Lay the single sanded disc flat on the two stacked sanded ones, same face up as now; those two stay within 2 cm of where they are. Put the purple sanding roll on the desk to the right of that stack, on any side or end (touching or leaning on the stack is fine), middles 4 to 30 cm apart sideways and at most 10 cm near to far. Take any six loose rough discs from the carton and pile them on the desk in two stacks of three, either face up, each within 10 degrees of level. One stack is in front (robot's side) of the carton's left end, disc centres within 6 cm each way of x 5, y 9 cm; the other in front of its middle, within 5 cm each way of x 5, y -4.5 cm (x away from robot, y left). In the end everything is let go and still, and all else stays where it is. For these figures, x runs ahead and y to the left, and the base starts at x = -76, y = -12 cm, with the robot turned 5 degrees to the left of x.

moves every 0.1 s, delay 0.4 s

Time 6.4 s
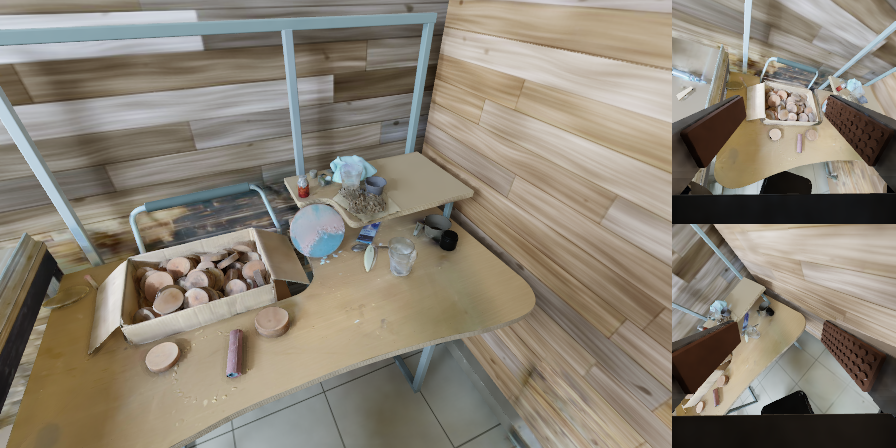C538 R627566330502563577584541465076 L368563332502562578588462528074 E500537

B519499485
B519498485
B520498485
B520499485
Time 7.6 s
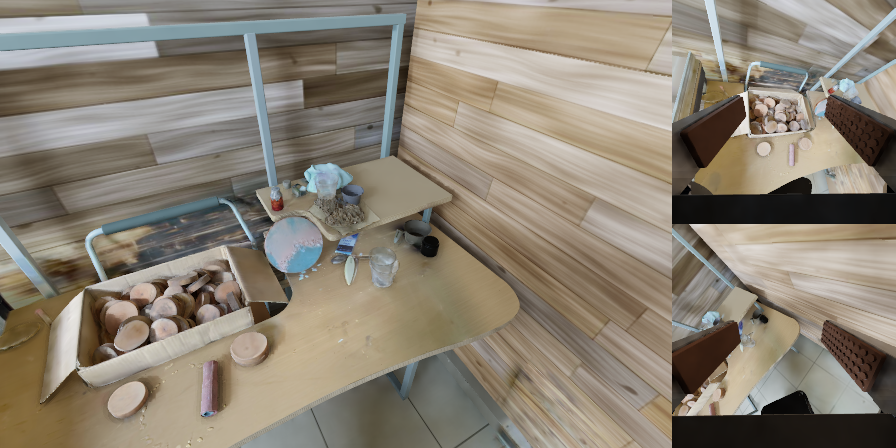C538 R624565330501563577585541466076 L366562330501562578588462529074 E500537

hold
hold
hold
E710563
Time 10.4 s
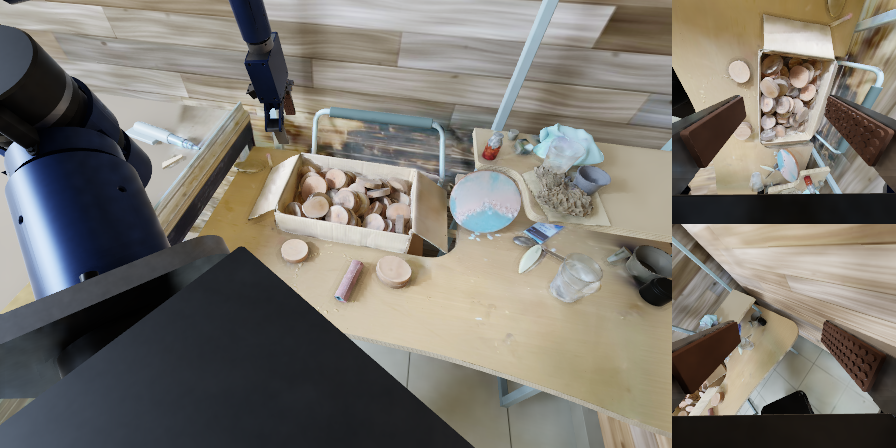C550 R655564218553564556539541417076 L477609400509599513497487599074 E542550

L496562479487465510500
L494561477488465511500
L491558476489467512500
L490556475490468512500
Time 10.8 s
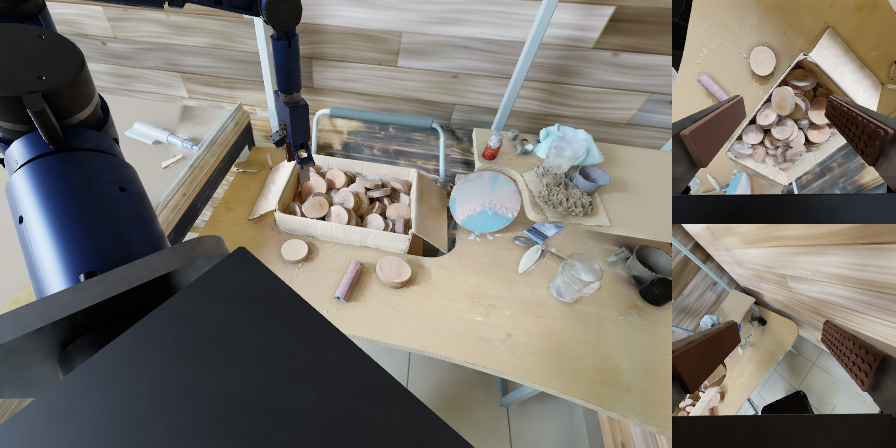C550 R655564218553564556539541417076 L478633395498600495449504586074 E542550

L492547479493478508500
L493537484496488505500
L495525489498495503500
L497515493
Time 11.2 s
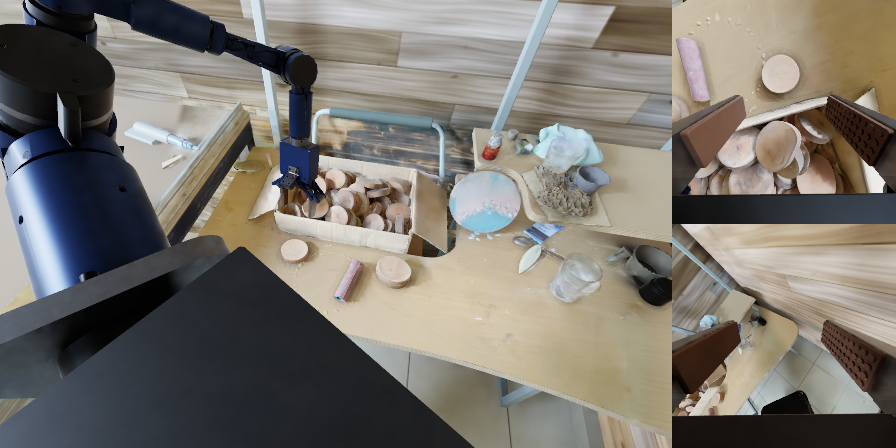C550 R655564218553563556539541417076 L475661384490596473409502540074 E542550

L499506497
hold
hold
hold
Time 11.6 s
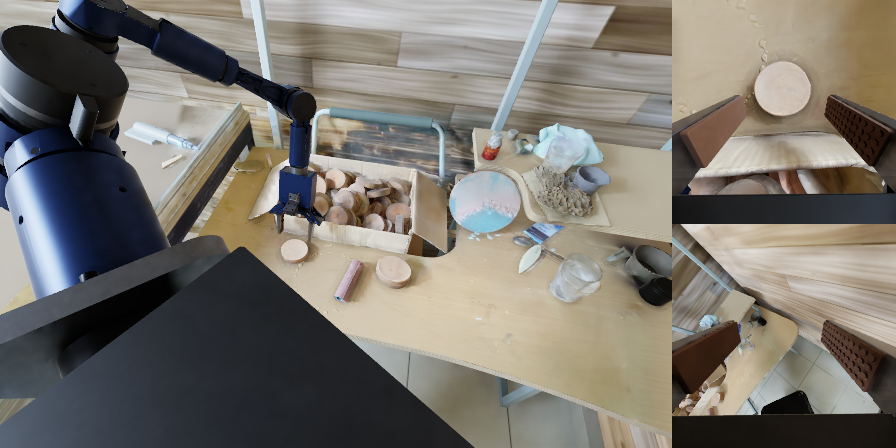C550 R655564218553563556539541417076 L473673379489594468405500531074 E542550

L500505498
L500510495
L499512494
L499513494
L499512495
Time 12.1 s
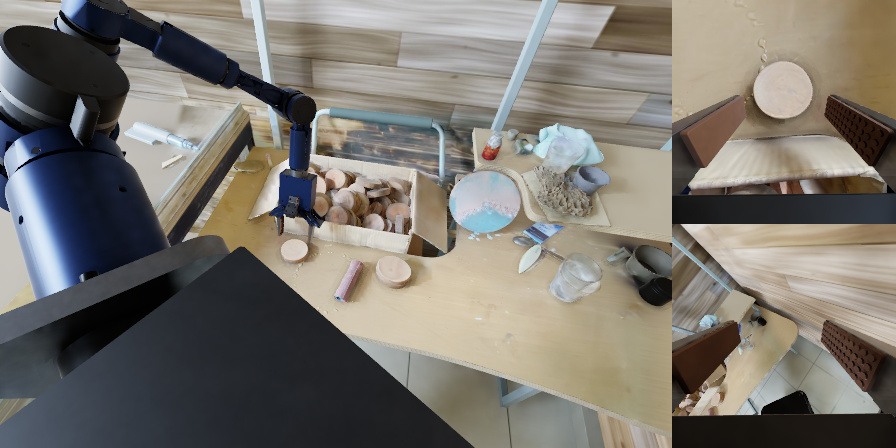C550 R655564218553563556539541417076 L473674379489594468405500531074 E542550

L499511495
L499509496
L499507497
L499504498500500500483
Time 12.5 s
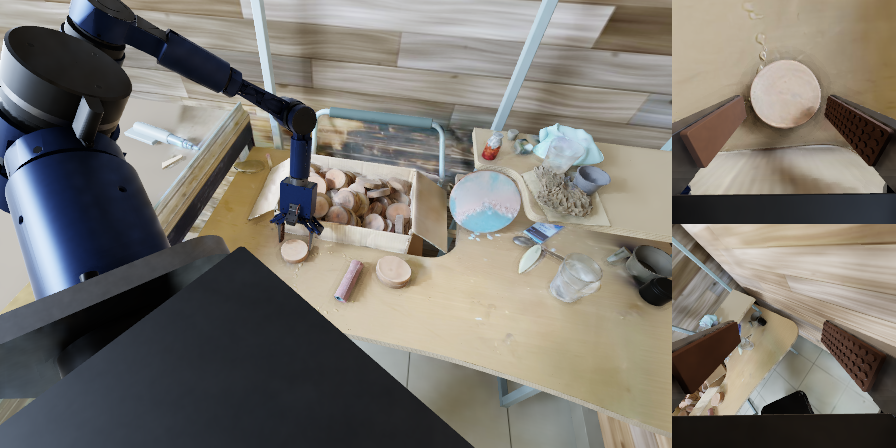C550 R655564218553563556539541417076 L473679377489594468405500531074 E542550

L499501500500500500483
L500500500500499500486
L500500500500500500486
L500500500500500500486
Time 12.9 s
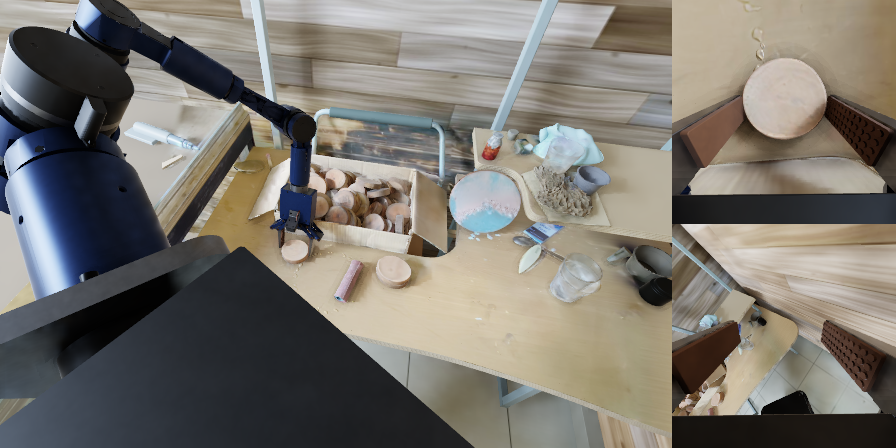C550 R655564218553563556539541417076 L473682375489594468405500531073 E542550

L500494500
L500489500
L500482500
L500475501
L501481501
L501489501
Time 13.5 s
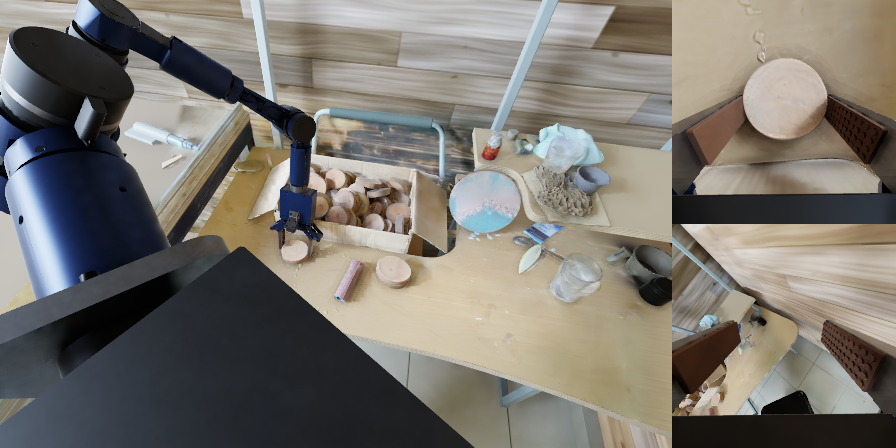C550 R655564218553563556539541417076 L473680375489594468405500531072 E542550

L500495500
hold
hold
hold
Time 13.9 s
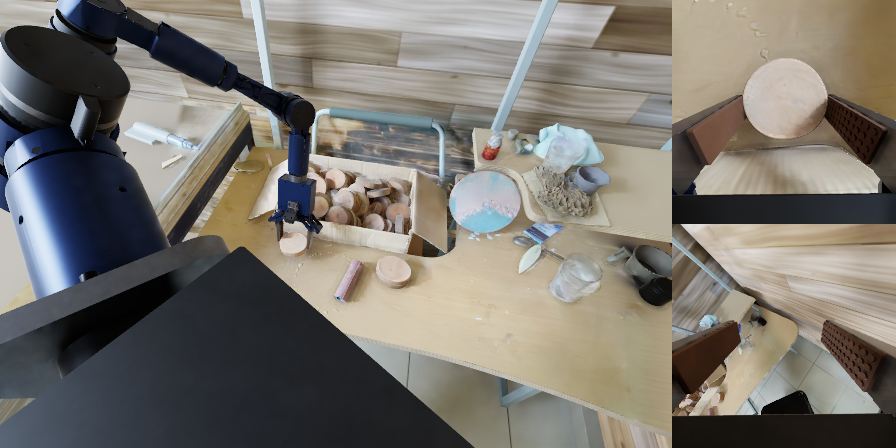C550 R655564218553563556539541417076 L473672375489594468405500531072 E542550

L507499498
L515499496
L532498492
L546497488
L556496484
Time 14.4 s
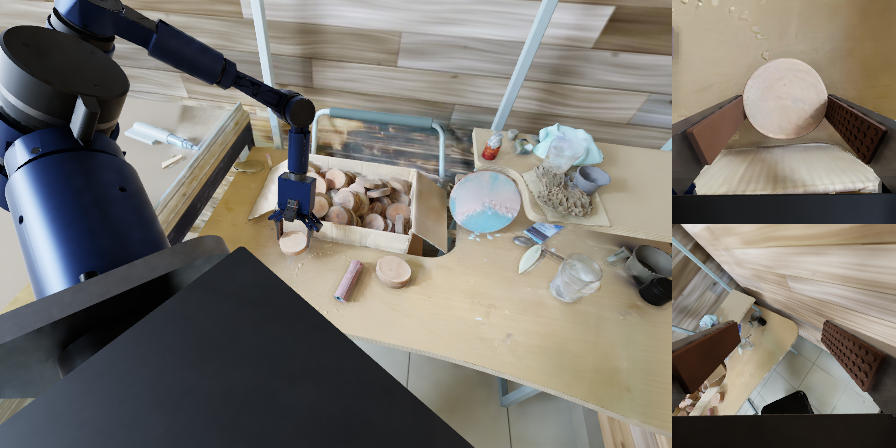C550 R655564218553563556539541417076 L473672375489594468405500530072 E542550

L560496481
L562495482
L562495482
L562496482
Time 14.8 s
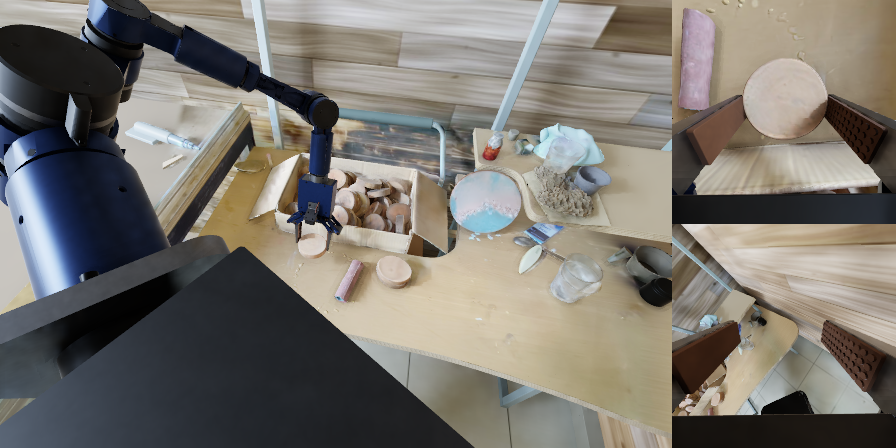C550 R655564218553563556539541417076 L488671371489594468404499530072 E542550

L560496482
L550497485
L541498488
L526505491
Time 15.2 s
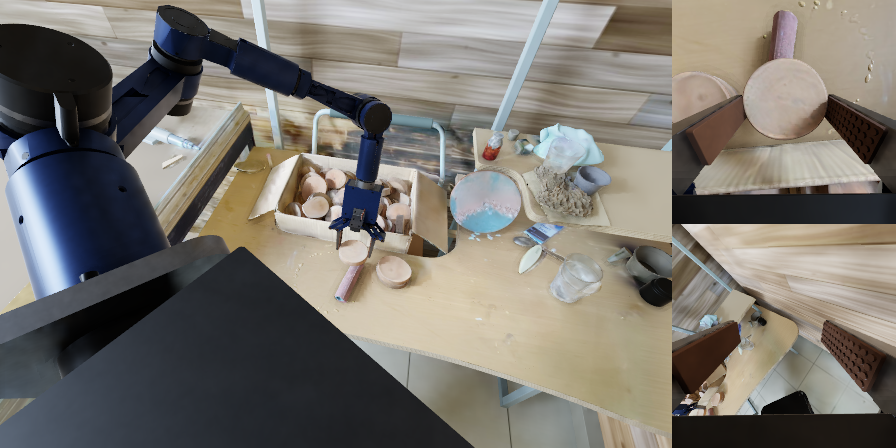C550 R655564218553563556539541417076 L518669363489594468405499530072 E542550

L513513495
L505513497
L501510498
L500505500500500500514
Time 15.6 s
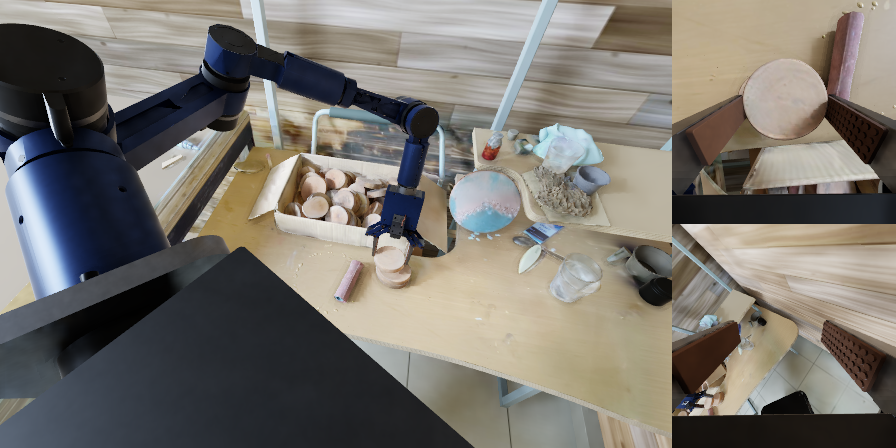C550 R655564218553563556539541417076 L534668358490594468405500530072 E542550

hold
hold
hold
hold
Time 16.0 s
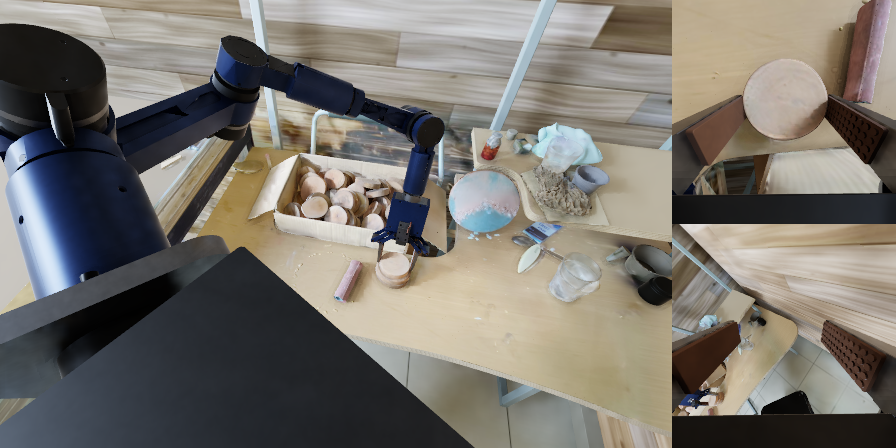C550 R655564218553563556539541417076 L536672358490594468405500530073 E542550

hold
L500493500
L500486500
L491483497503502499500
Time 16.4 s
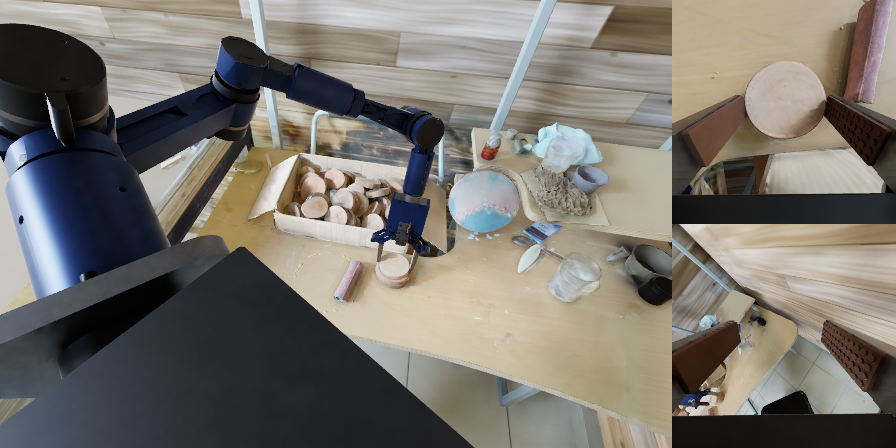C550 R655564218553563556539541417076 L536672358490594468405500530074 E542550

L482481498507503497500
L465483495512505495500
L451485492516507494500
L453486492515507494482
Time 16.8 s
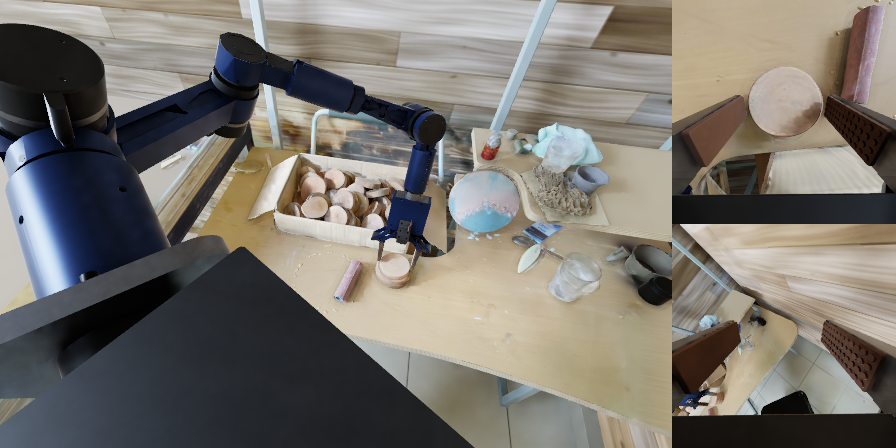C550 R655564218553563556539541417076 L535668356489595470405499532074 E542550

L458487492513506495482
L471500493509505497487
L483511498506503498500
L491512497
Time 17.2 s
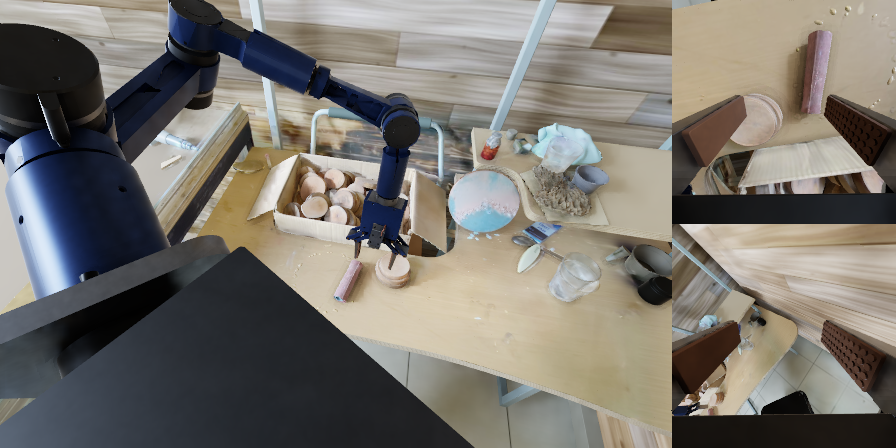C550 R655564218553563556539541417076 L517662354496599491408500540070 E542550

L497512499
L500507500
hold
hold
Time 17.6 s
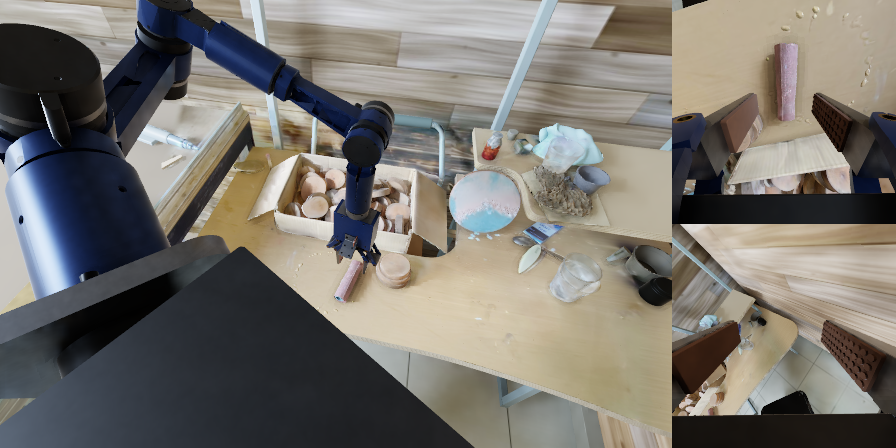C550 R655564218553563556539541417076 L509664352500600501410499544054 E542550

hold
L500506500
L500512500
L499519499
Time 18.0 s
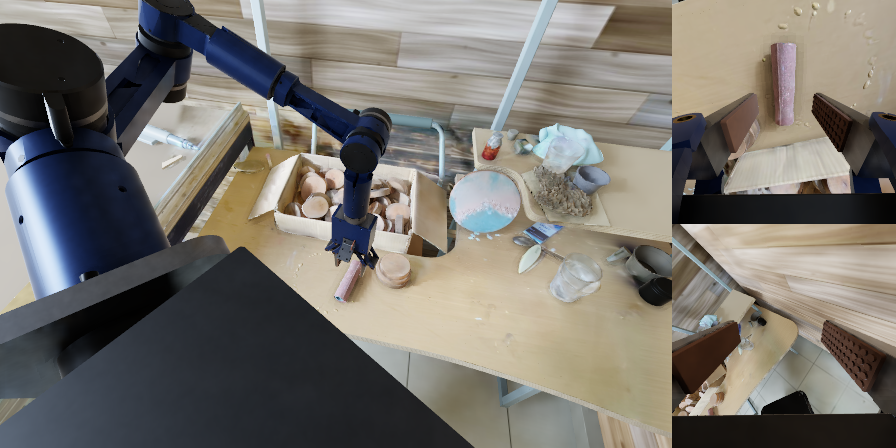C550 R655564218553563556539541417076 L509665353499600501410499544054 E542550

L500524499499499499500
L499523498
L498521499
L500515499
L500511499
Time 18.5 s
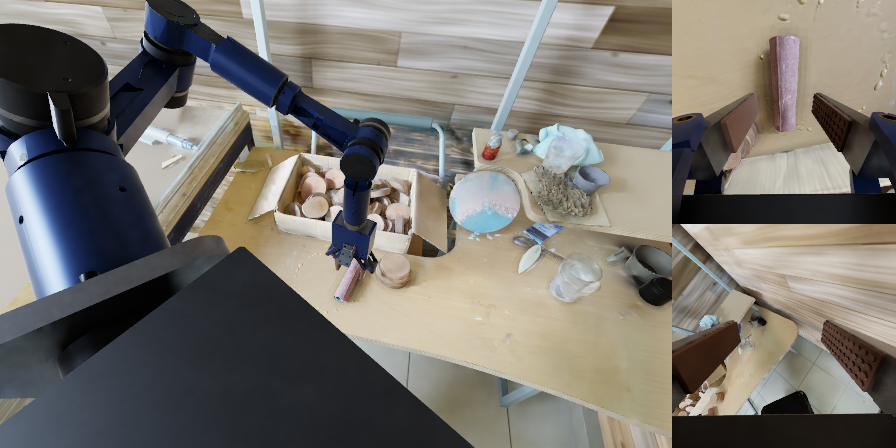C550 R655564218553563556539541417076 L509673353501600501410500543054 E542550

L500505500500500500461
L499501500500500501461
L500500500500500500472
L500500500500500500485
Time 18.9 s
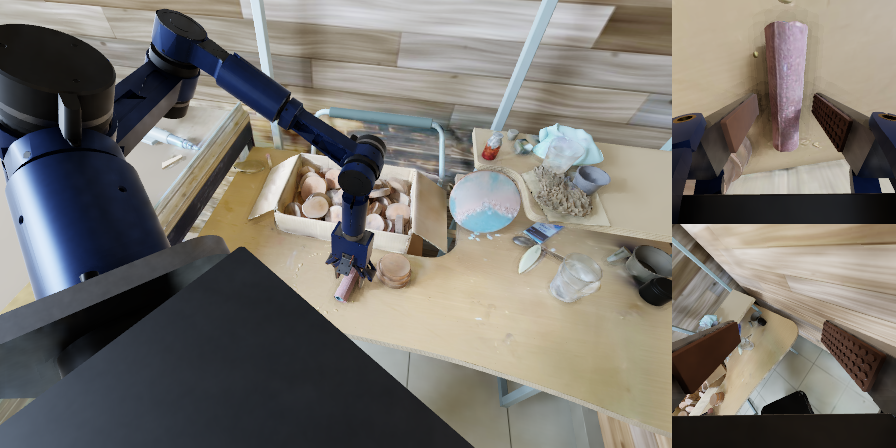C550 R655564218553563556539541417076 L509680352501600501410500543054 E542550

L499500500500500500485
L500500499500500500485
L500493501
L501485500
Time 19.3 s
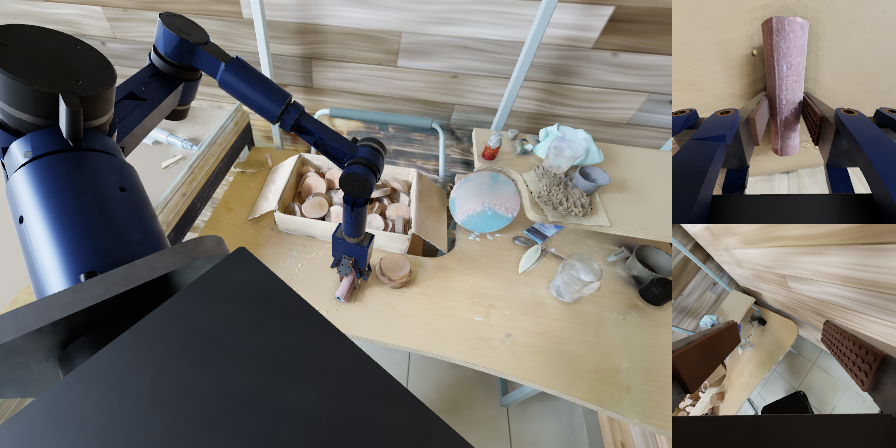C550 R655564218553563556539541417076 L509680352500600501410500543031 E542550

L501475500
L500468500
L500476501
L501485501
L501493501
L501498501
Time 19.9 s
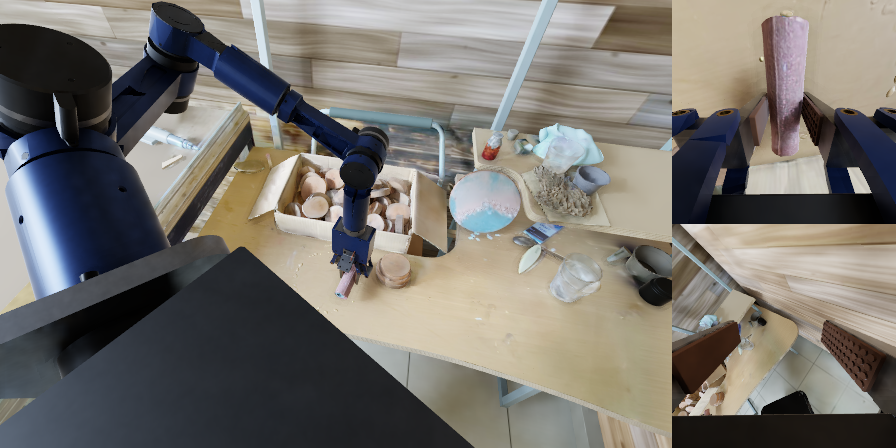C550 R655564218553563556539541417076 L509673352500600500410500543031 E542550

hold
hold
hold
L507499498
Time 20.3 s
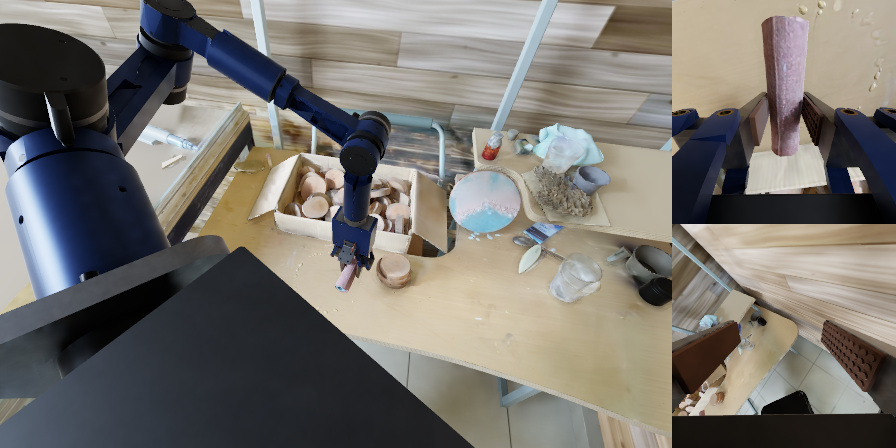C550 R655564218553563556539541417076 L509667352500600500410500543031 E542550

L515498497
L532495494500499500490
L547493491500498500490
L557492490500497499490
L562492488
L561500487500498500490
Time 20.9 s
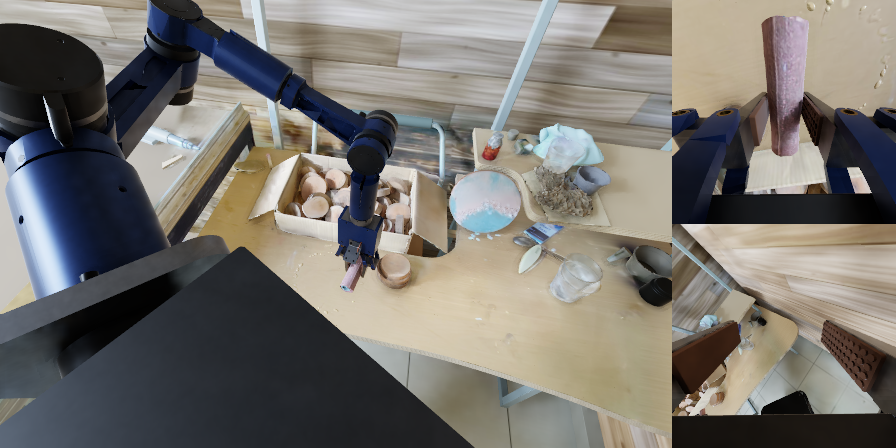C550 R655564218553563556539541417076 L516666351500600501409500542031 E542550

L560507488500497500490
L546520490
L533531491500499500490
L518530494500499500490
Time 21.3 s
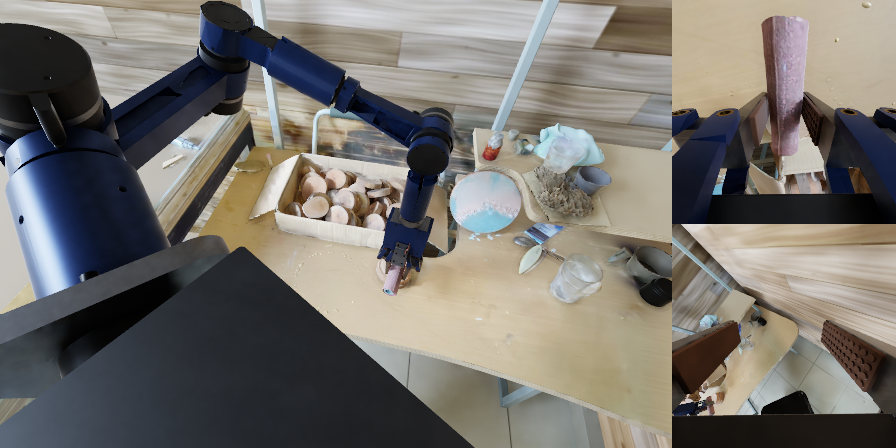C550 R655564218553563556539541417076 L538663348501600501408500538031 E542550

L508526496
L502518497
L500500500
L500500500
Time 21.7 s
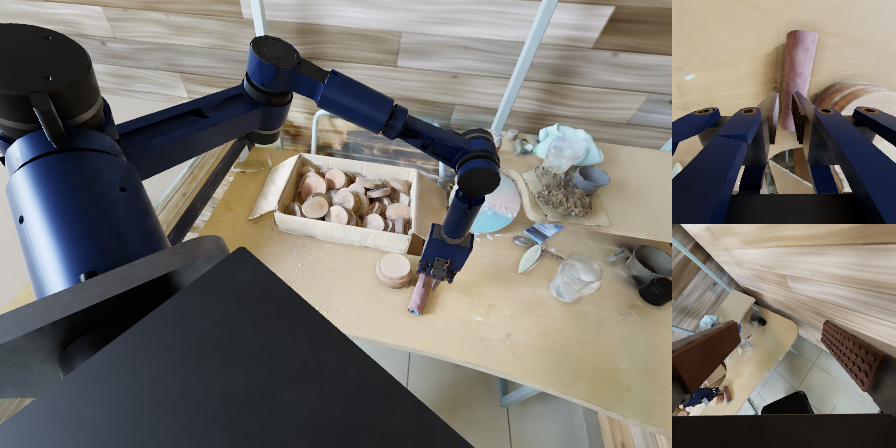C550 R655564218553563556539541417076 L557674343500600500407500536013 E542550

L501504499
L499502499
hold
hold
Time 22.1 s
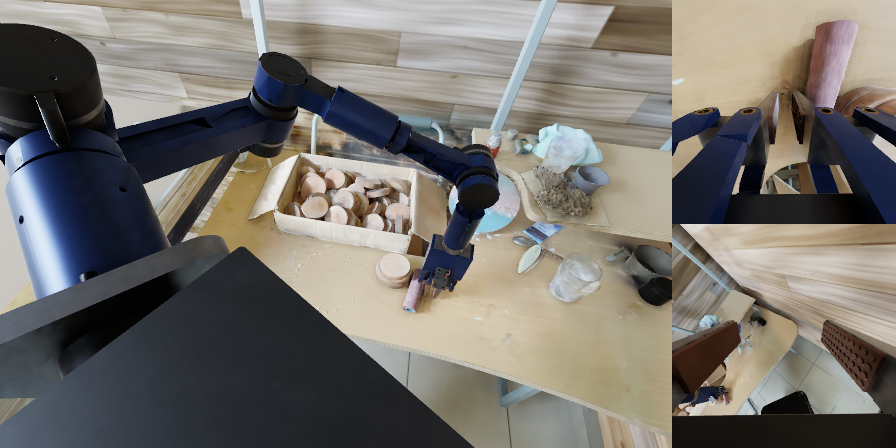C550 R655564218553563556539541417076 L558678343500600501407500536014 E542550

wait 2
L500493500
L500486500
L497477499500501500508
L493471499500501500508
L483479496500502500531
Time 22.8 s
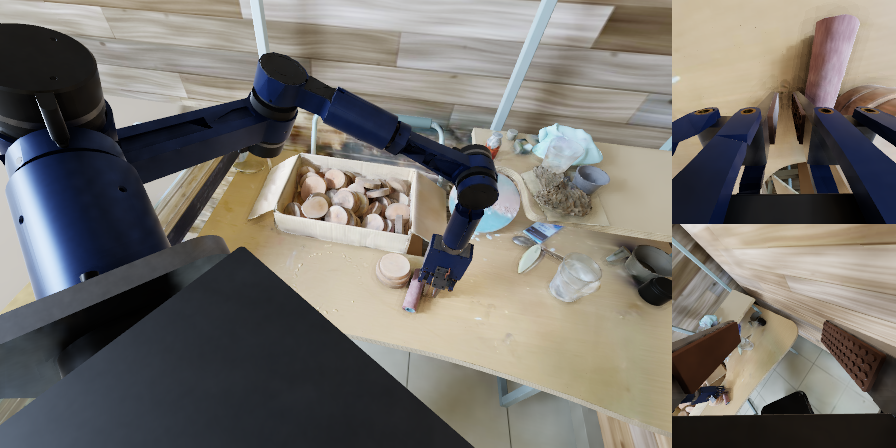C550 R655564218553563556539541417076 L558677343500600500407500536014 E542550

L473489494500503500527
L478495495500502500517
L487497498
L494498499
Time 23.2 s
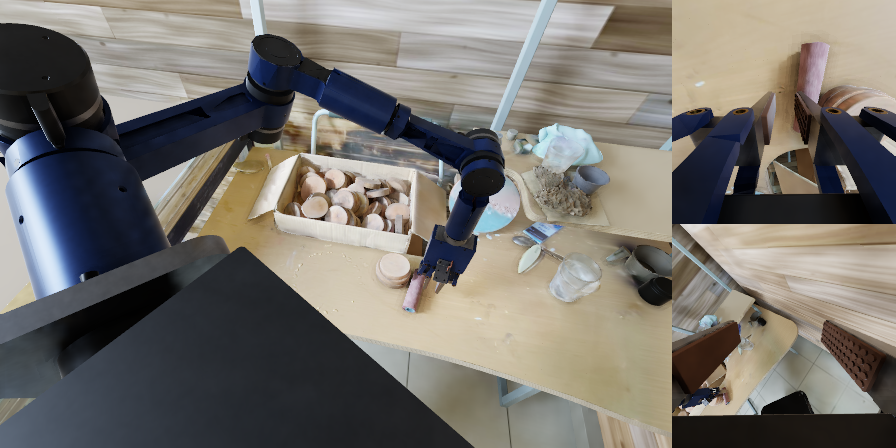C550 R655564218553563556539541417076 L555669342500600500407500538024 E542550

hold
hold
hold
L500506500
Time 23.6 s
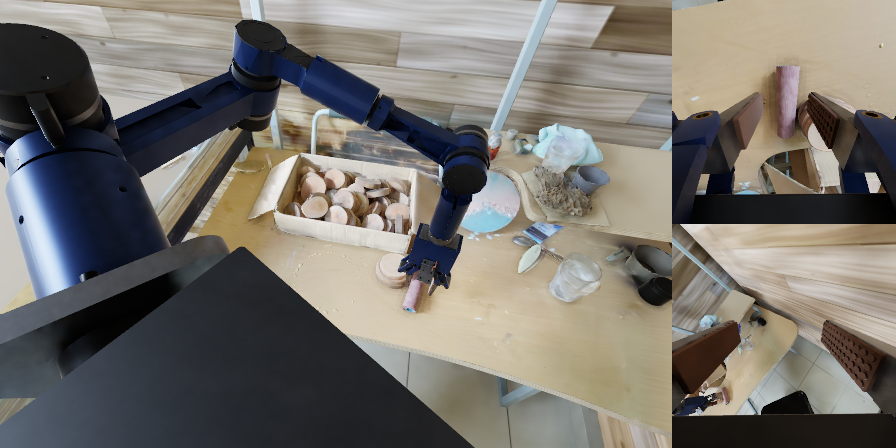C550 R655564218553563556539541417076 L547666340500600500408500540045 E542550

L500513500501501500500
L499520500
L498524499
L497522499
L498518499
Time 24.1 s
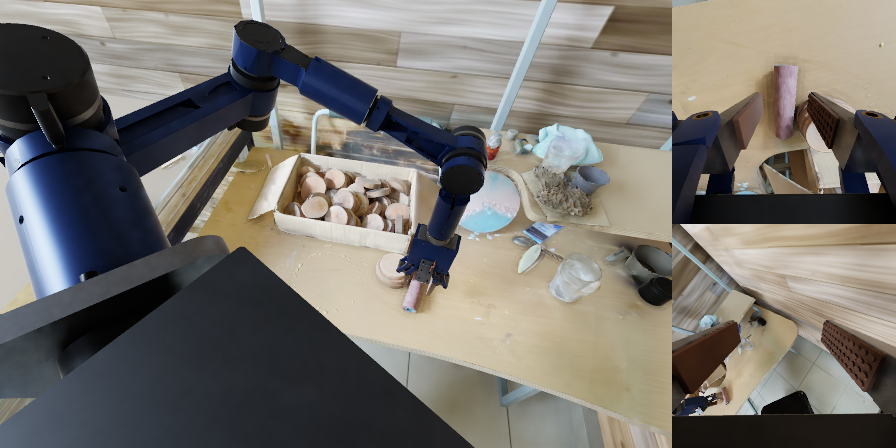C550 R655564218553563556539541417076 L547668341500600501408500540045 E542550

L499514499
L500511499
L500505500500500500470
L500501500500500500470
